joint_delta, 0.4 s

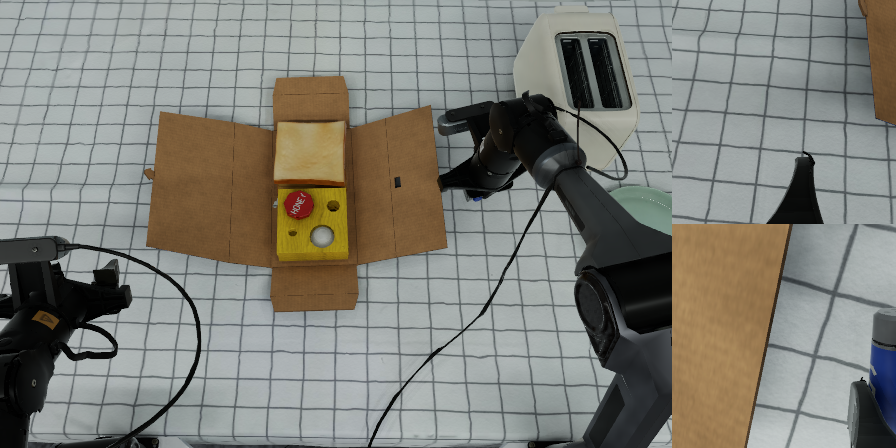R joints 13 114 -86 1 61 -1, 398 -202 62, 8 2 -100, 27 -96 0, 17. L joints 7 40 -34 -3 43 2, 217 316 195, 70 6 -71, 9 -100 0, 62. Camera -2 7 857, 39 1 -92, 1 -100 0

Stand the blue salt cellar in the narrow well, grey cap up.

R516478501495499491483 L494517493465494506475
